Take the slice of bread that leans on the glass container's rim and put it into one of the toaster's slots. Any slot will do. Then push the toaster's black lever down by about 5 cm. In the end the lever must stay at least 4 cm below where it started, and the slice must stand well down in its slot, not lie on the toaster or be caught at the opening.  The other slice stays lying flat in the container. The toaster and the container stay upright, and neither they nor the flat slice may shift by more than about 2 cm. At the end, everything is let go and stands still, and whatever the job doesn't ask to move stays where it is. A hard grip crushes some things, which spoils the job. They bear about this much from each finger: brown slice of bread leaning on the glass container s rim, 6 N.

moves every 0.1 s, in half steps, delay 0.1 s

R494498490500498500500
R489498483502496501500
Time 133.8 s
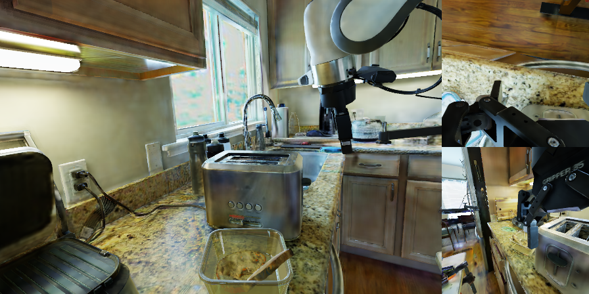C510 R578534384523596513461521411089e635436284

R472494455506488501500
R457492429510480503500
R437488395517466507500
R427484371522456510500
R419486360529446514500
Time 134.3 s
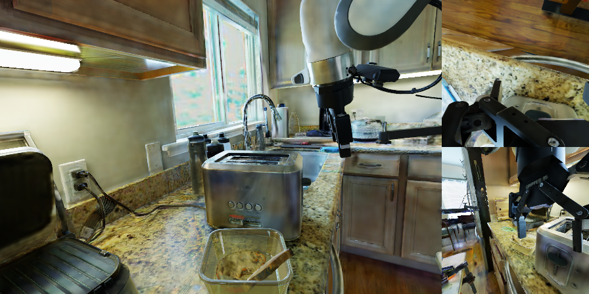C510 R569533372521596520475525406089e640438280

R419490357533440516500
R420500363535436515460
R422506373535434515460
R418516380535434515460
R414524387535434515470
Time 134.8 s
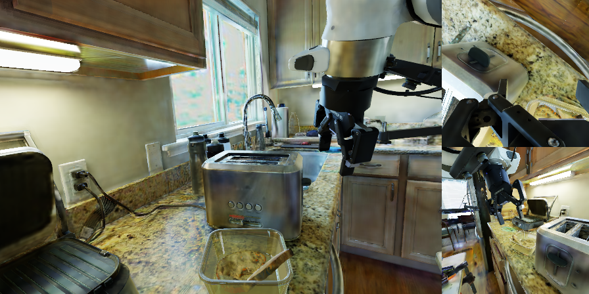C510 R550533346501591542513541410068e654444272

R404538392533434514479
R397548396531436515488
R394566406527442513500
R392582414524448511500
R407594440515464506500
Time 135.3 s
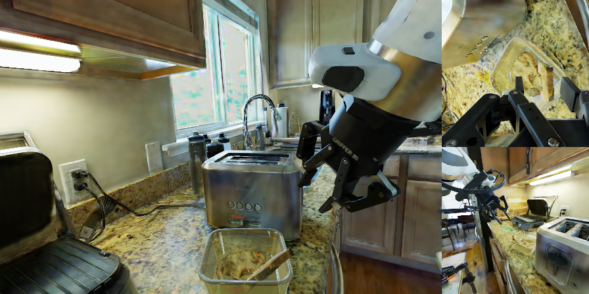C510 R530541326472579554542561433047e653444271

R423602467508478502500e334450498
R445588493501490498500e356460510
R458566502
R466536504
R472514501
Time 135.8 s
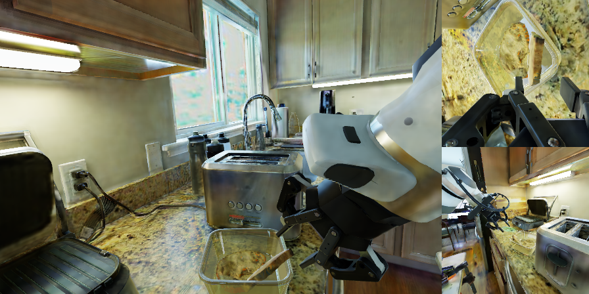C510 R523556322468577555549563440047e634438269

R479502500
R484496500
R487496502
R487496502
R490496501
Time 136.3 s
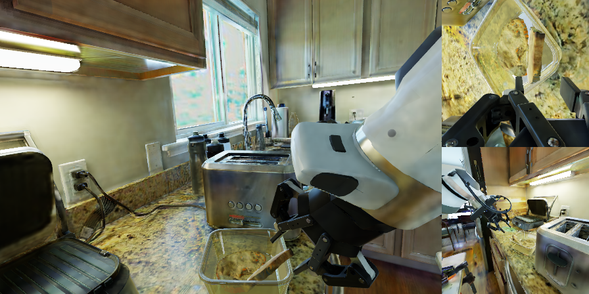C510 R521557322467577554549563440047e630437271

R493498501
hold
hold
hold
hold
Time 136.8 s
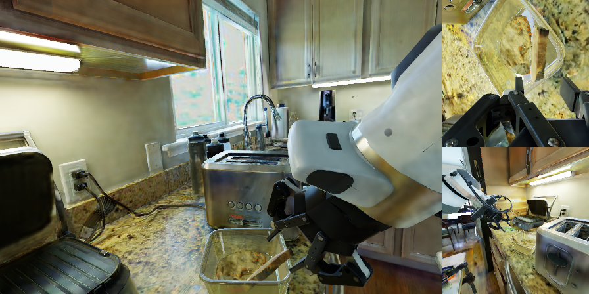C510 R520557322467577554548563439047e630437271

hold
hold
R502504505500500500481
R501508510500498500481
R502520522500498500484
R503530531500496500493
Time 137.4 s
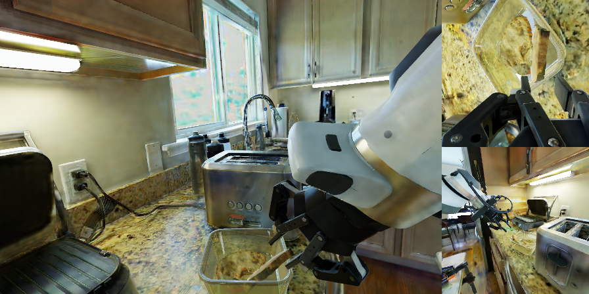C510 R520557324466577554548564440027e627437271

R502534533
R497534530
R492530523
R486526517
R483524514
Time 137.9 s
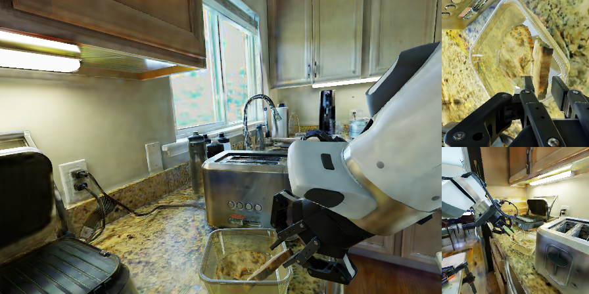C510 R521563330465577554549564441028e620436273

R481524514
R483522514e464494549
R486520513
R489512512501502498482
R493506512503502499482
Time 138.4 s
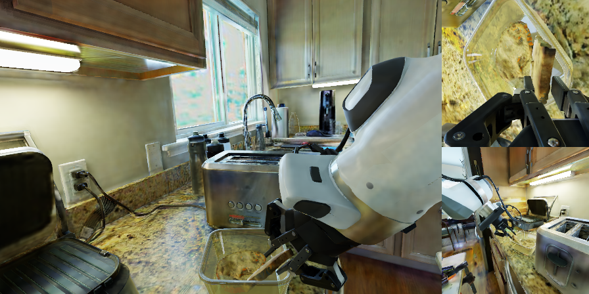C510 R518567331465578552550563440025e614436279

R496500511503502499485
R500498512504502500494
R503498511
R503498511
R501498510
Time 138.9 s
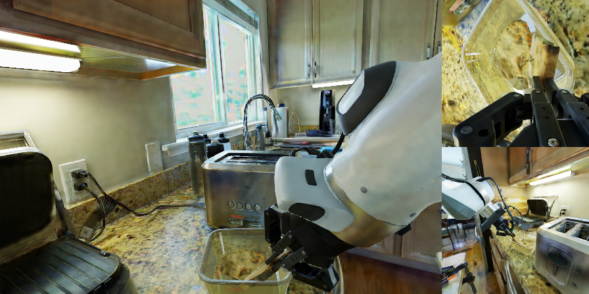C510 R518568332465577553550563440009e612435281

R501498507
hold
hold
R498498495
R499490493
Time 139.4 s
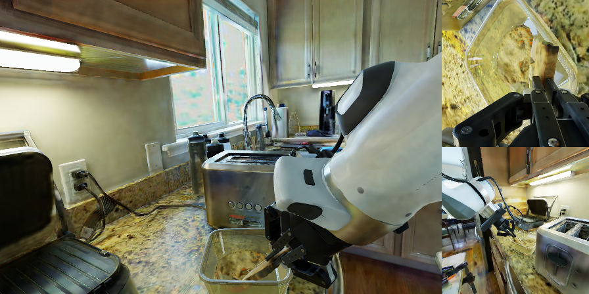C510 R518568332465577554549564441009e613435281

R501482494
R505460491496500495500
R510438490493500492500
R517420486488498489500
R523408483484496487500
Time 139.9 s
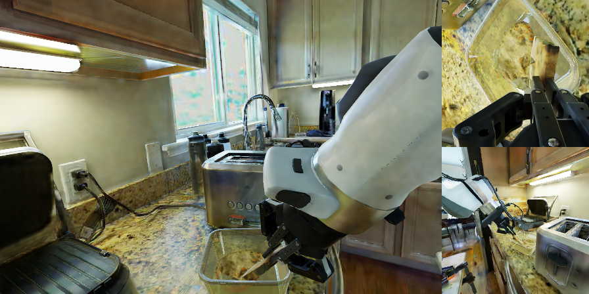C510 R516563331470581550550558436009e617435280

R528422486490496490500
R527440485492494493500
R524466490497494496500
R523484496
R521492500
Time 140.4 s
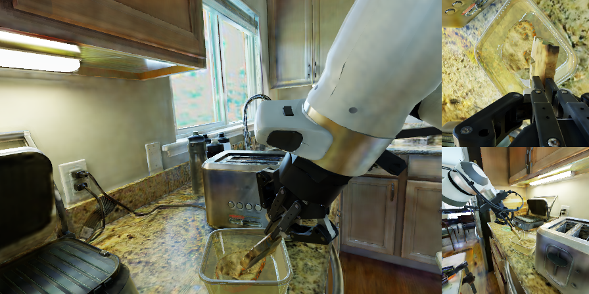C510 R518553329473585546553553434009e630436279

R518494501
R515494501
R512492502
R511492501
R508492502
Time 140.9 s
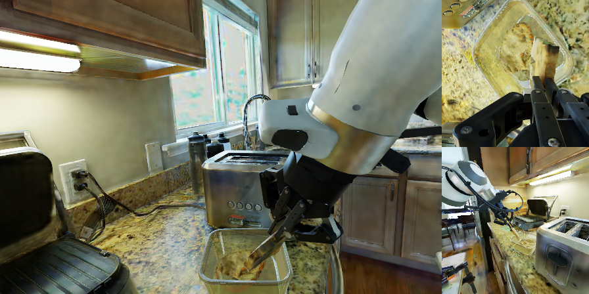C510 R519553329473585545554552434009e631436278

R504494500
hold
hold
hold
R498504499
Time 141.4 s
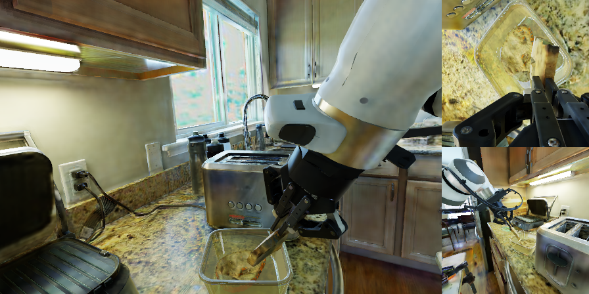C510 R520552329473585545554552434009e634437277

R498504499
R497504501
R496502500
R496502500
R496502500
R496502500
R497492501
R496480503
R495448509496508500500
R497418514493514501500
R497378526486526501500
R499354536478536502500
R501346553472548501500
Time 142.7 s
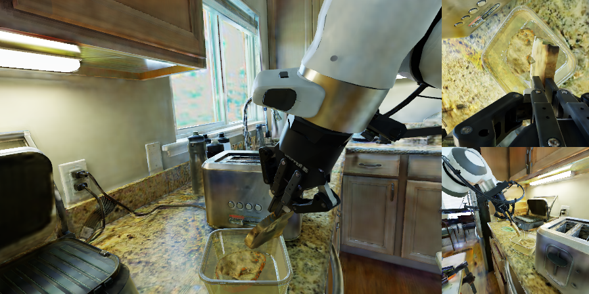C510 R520539332478588541545547424009e638437279

R497350567468554501500
R495372584464558499500
R490394597462560498500
R486424618461562497500
R481446634462566495500
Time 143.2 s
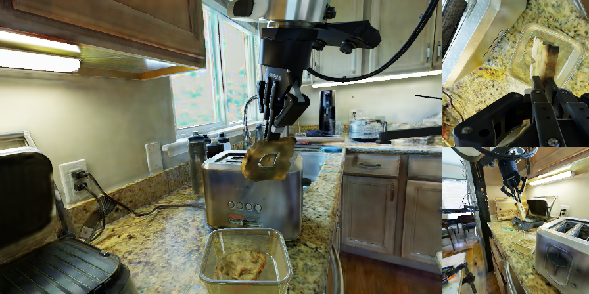C510 R522514346489596525514527405009e637437284

R477470650460568494500
R474484659460570494500
R471500664463566493500
R471512669467562493500
R473516654474550493500
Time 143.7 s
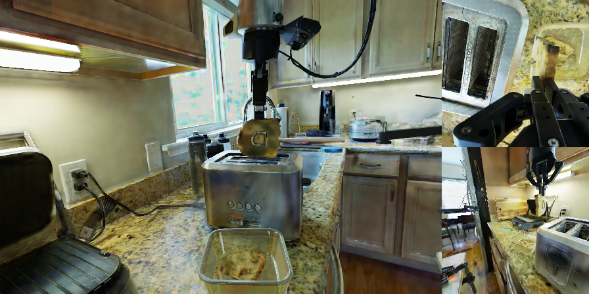C510 R521511373495600502475501403009e619435296

R475518637481538494500
R478512602489524494500
R483504573494516494500
R488496543497508496500
R494490524499506497500
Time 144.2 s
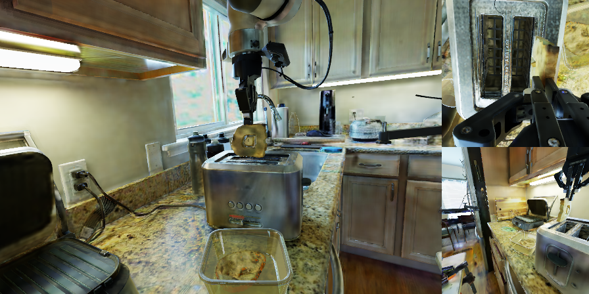C510 R518515391497600495462494408009e604438307

R499490515
R503490511
R504492509
R504494509
R504496509
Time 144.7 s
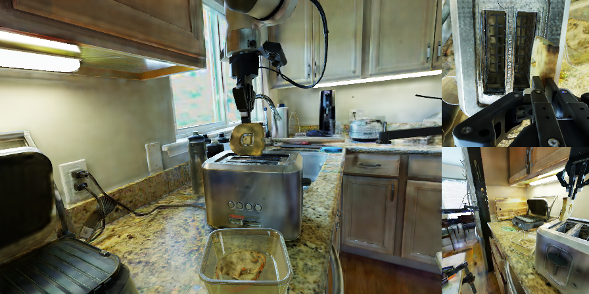C510 R518514392497600495461494408009e602439309

R501500507
R498502504
hold
hold
hold
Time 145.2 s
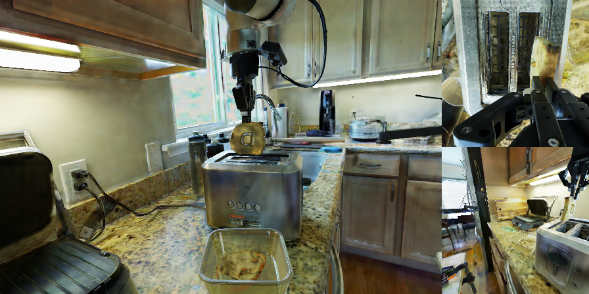C510 R517514393498600495459494409009e602439310

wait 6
R503504499
R504508500
R504524500
R505540498
R505560498
R502576501
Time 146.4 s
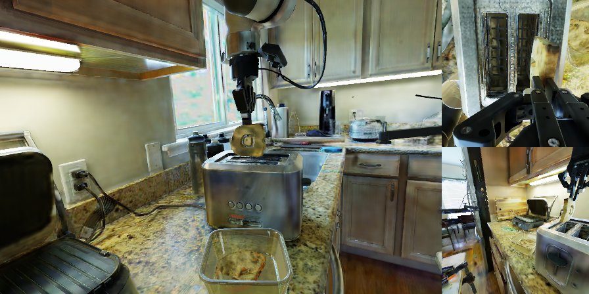C510 R518517392499600494459494409009e601439310

R500584504
R498586504
R498578504
R498570504
R499556502502498505500
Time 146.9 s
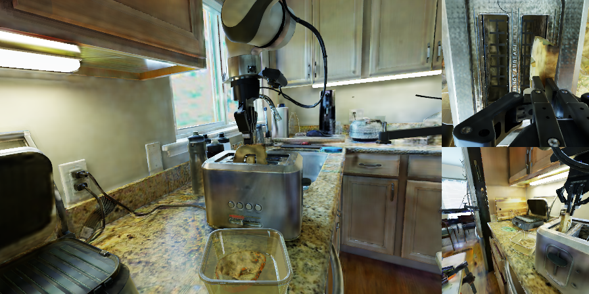C510 R518531392500600493458494409009e599440311

R499548502502498505500
R497538501502498505500
R495530502503498506500
R495522502503498506509
R496516500502498508509
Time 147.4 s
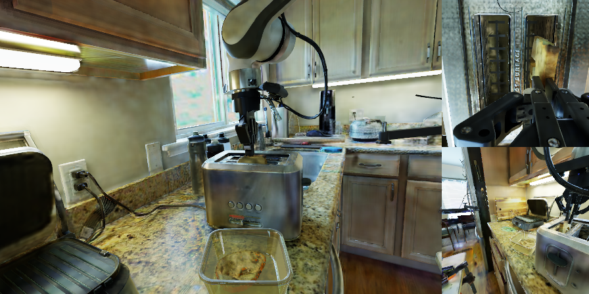C510 R519537392501600493458494409012e598441312

R497512501502498508507
R497510501502498505500
R497508501502496505500
R497508501502496505500
R498508499502496505500
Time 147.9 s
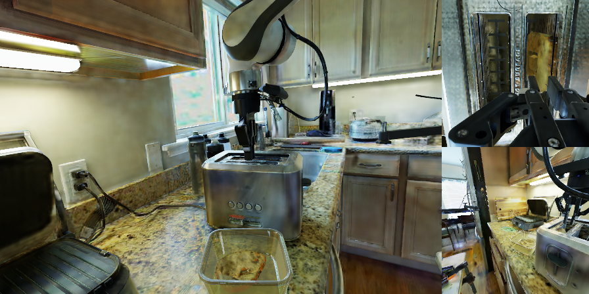C510 R518537393499600494458494409019e598441312

R501506498
hold
R502496496
R502494496
R501494498
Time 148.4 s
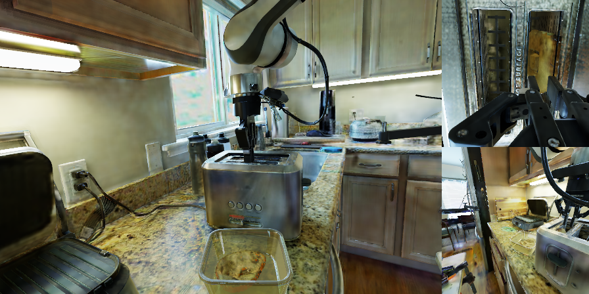C510 R518538393498600494459494409019e599440312

R501496498
hold
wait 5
R502490501
R504480500
R518456496502500501500
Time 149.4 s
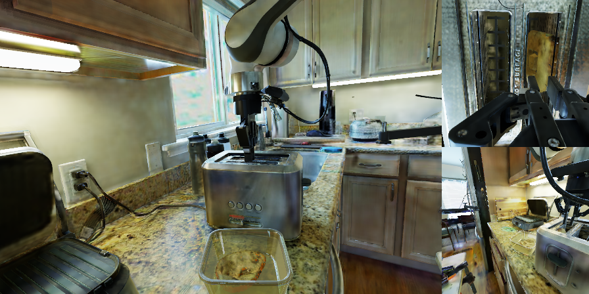C510 R518537393497600495459494409019e601439310

R533436493503500504500
R571438482506500510482
R609450468511500517482
R645468456518500526485
R664482446525502537494
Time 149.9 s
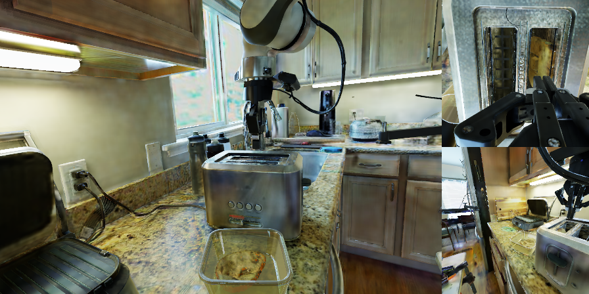C510 R531528392487599501459496409000e615437300

R666498438526500539500
R660510433524500539500
R620536440519500531500
R582556451514500524500
R534584471507498516500
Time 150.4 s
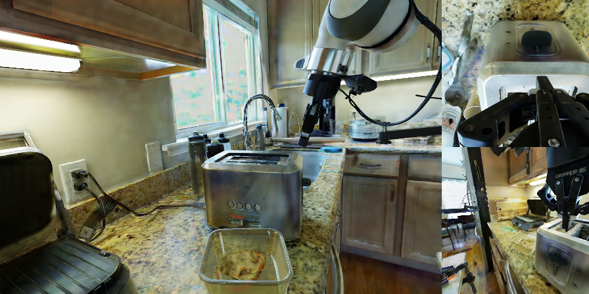C510 R556533384468594514459500409000e636436284

R503604490504498509500
R489600503
R484590509
R486574513
R488562514
